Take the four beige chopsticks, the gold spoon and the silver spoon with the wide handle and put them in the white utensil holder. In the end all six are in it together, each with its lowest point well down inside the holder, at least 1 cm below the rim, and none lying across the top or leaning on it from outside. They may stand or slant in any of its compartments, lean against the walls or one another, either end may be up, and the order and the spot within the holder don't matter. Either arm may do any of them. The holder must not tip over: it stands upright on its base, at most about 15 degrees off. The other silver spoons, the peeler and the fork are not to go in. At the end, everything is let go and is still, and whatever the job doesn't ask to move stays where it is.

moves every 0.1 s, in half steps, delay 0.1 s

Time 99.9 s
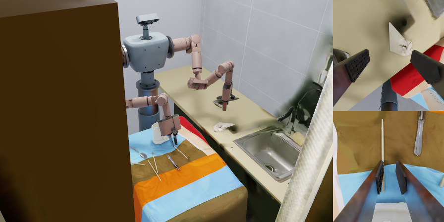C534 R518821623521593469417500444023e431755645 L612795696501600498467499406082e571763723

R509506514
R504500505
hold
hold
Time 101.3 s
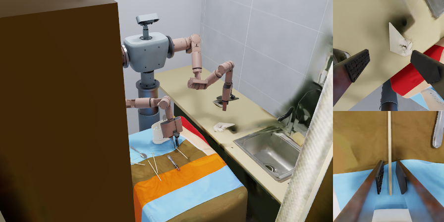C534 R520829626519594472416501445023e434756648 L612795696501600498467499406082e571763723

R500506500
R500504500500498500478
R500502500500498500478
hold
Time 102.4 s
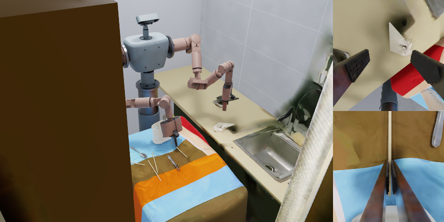C534 R519826627519594473417500444004e434754647 L612795696501600498467499406082e571763723

R488388501521508500498
R479380500526512498498
R470376505534518500497
R461378509539520503497
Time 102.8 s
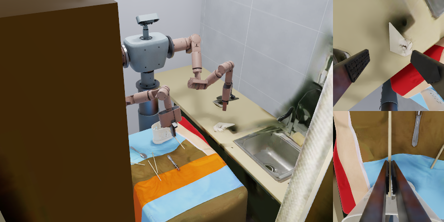C534 R516803629517598488413510451004e435745641 L612795696501600498467499406082e571763723

R452382518547522505497
R445388523553526507497
R438402535556528514497
R438412544557526516497
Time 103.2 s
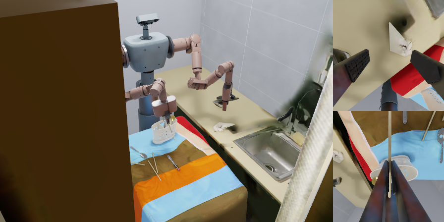C534 R505780634513597521405518474004e436734634 L612795696501600498467499406082e571763723

R441430564560526520497
R442446580559524524497
R459468591547518522498
R475488595536512517498
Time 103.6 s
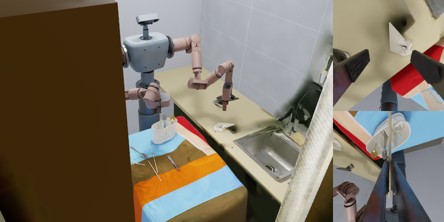C534 R492766647506582558400508500004e437732633 L612795696501600498467499406082e571763723

R489498573524506510498
R497504548512502507498e490524506
R499502524e488508493
R499502506
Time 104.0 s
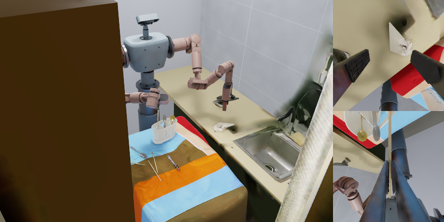C534 R490765662503571570400499505004e437739637 L612795696501600498467499406082e571763723

hold
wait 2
R500510496
R500520491
R499544486
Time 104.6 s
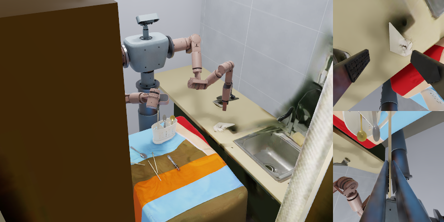C534 R490766662503572570400500504004e436740637 L612795696501600498467499406082e571763723

R498564483e473512486
R497574480e473514488
R496580478
R497576480
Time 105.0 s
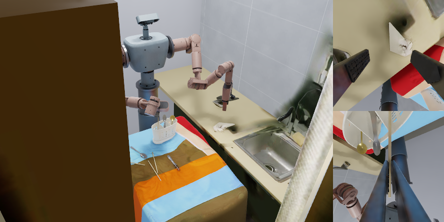C534 R490779658503572570400501504004e432742635 L612795696501600498467499406082e571763723

R498572483
R498552487
R497534492
R499516497500498500514
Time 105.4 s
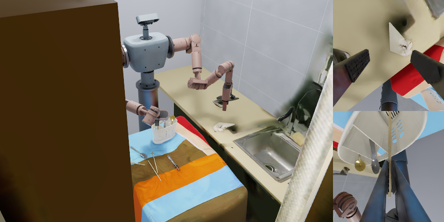C534 R490792654503572570400500505004e430744635 L612795696501600498467499406082e571763723

R500504500500500500514
R500500500500500500505
hold
hold
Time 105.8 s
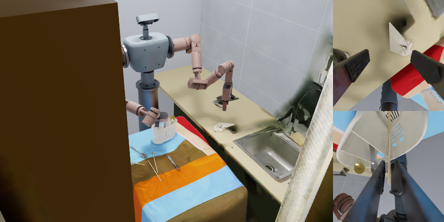C534 R490794654503572570400500504017e430744635 L612795696501600498467499406082e571763723

hold
R494494486494496490500
R486490470490492481500
R465494441477482466500
R448498418467474451500
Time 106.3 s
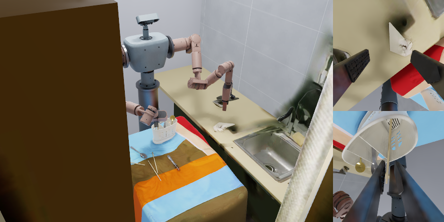C534 R488792649507576565401511498017e424746633 L612795696501600498467499406082e571763723

R433512404458468446500
R422524398454466446500
R417534400447464450500
R414540401445462455500
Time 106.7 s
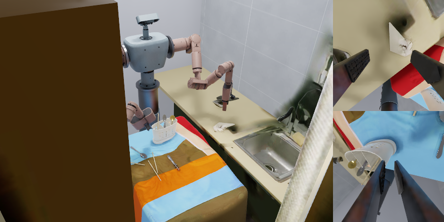C534 R474795630526587542418543463017e399754628 L612795696501600498467499406082e571763723

R413544404441462462504
R412548406437462465500
R409558407433462472500e346526552
R409564411434464479500e352520567
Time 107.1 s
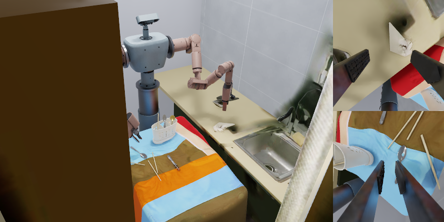C534 R458803609545588512451536421020e367759632 L612795696501600498467499406082e571763723

R418572423440468484500
R423576432443472488500
R448564461471486496500
R471552487
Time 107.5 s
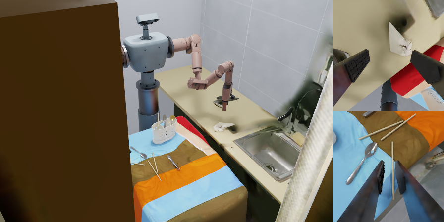C534 R443817593555582487475501403020e343762645 L612795696501600498467499406082e571763723

R491524495
R498506499
hold
hold
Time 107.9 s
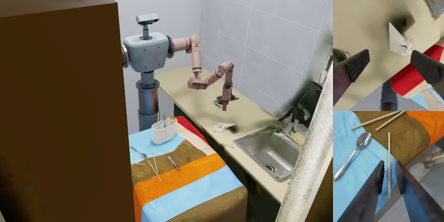C534 R441821592555582486475500403020e341763647 L612795696501600498467499406082e571763723

R500512500
R502520501
R502526501
R502530501
R501524503
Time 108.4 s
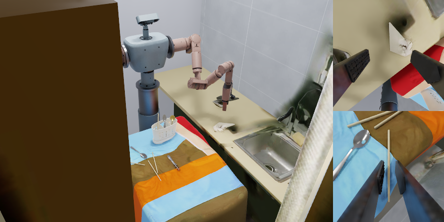C534 R441824591556582486475500403020e342764648 L612795696501600498467499406082e571763723

R499518502
R500512500
R500510500
R500508500
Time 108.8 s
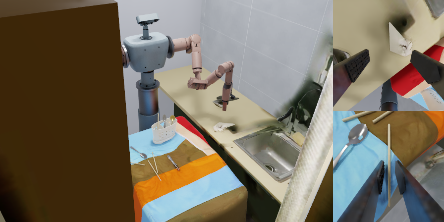C534 R441828592556582486475500403020e343766649 L612795696501600498467499406082e571763723

R500506500
R500502500498502499480
R500502500498500499480
hold
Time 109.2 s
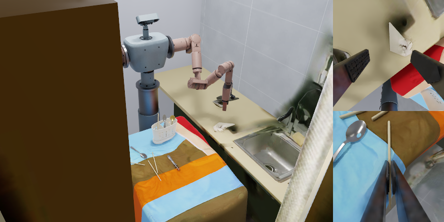C534 R441829592556582485475500403003e343766650 L612795696501600498467499406082e571763723

hold
hold
hold
R509494500
R518490500
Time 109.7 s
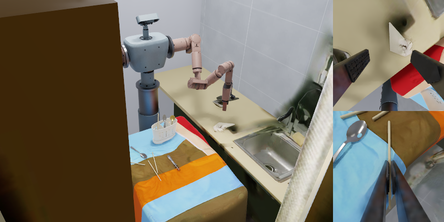C534 R442829592556582485475500403003e343766650 L612795696501600498467499406082e571763723

R514470503
R509450505
R518422521502500501498
R530400538
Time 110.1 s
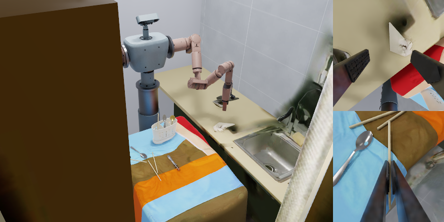C534 R445822594555582487475501403003e345765647 L612795696501600498467499406082e571763723

R542394554517510507498
R550398565535522514498
R559398569542526520498
R566398573545528522498
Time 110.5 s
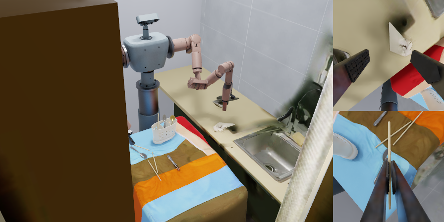C534 R452801607547588497460518410003e357760636 L612795696501600498467499406082e571763723

R572402578546530524498
R573410584548534530498
R574414591547536536498
R573420593545536539498
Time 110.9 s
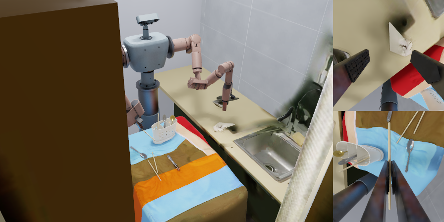C534 R465783624530593520432536436003e390751625 L612795696501600498467499406082e571763723

R578428597544538546498
R576434601541538551498
R572448599534534552498e627426533
R569462593529530549498e607430538
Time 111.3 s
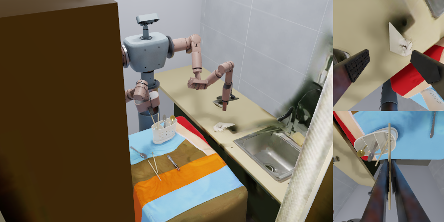C534 R480770644506589545406520473003e423739627 L612795696501600498467499406082e571763723

R551480567518518534498
R533492545510510519498
R516498522504504509498
R505500507
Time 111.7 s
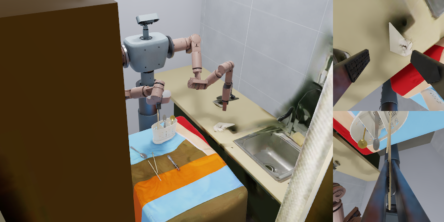C534 R489766657493583556401501487003e437730633 L612795696501600498467499406082e571763723

hold
hold
hold
R499512497
R498522495
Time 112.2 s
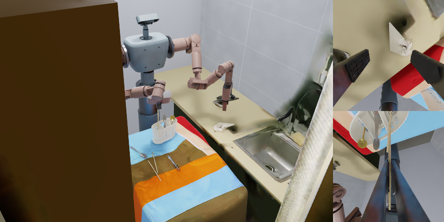C534 R490766657493583556401500487003e438729634 L612795696501600498467499406082e571763723

R498544490
R500564487
R499576486
R499580486e483522498
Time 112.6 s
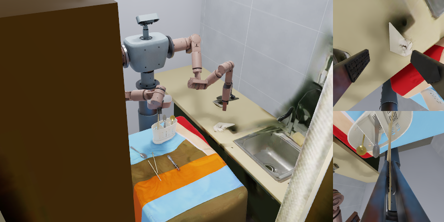C534 R490776655493583555401501487003e436733634 L612795696501600498467499406082e571763723

R500578487e488516498
R500572487
R500552491
R501534494
